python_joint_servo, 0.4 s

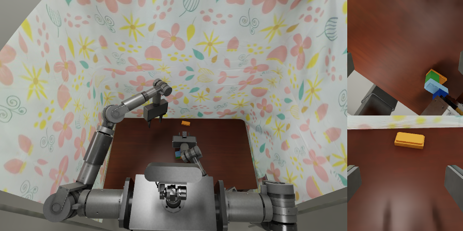R joints 111 -108 -117 -83 -32 64 32, 524 -52 113, 80 -1 -60, -2 -100 0, 62. L joints -20 107 -148 40 41 99 -90, 532 140 243, -28 12 -95, 62 -74 -27, 80. Camera -129 -15 1358, 54 3 -84, 2 -100 -2
right.servo_j([1.946, -1.881, -2.040, -1.457, -0.558, 1.121, 0.555])
right.gripper.move(0.062)
left.servo_j([-0.351, 1.863, -2.583, 0.697, 0.718, 1.726, -1.570])
left.gripper.move(0.080)

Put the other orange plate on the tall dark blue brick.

right.servo_j([2.252, -1.935, -2.007, -0.958, -0.618, 1.080, 0.859])
right.gripper.move(0.080)
